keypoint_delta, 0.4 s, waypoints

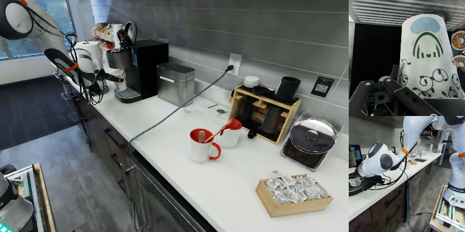R -350 399 1066, 61 44 66, -74 1 67, 81. Camera 527, 0 54 84, 100 -1 0

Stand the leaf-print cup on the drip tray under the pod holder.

R496510524504500499497499505
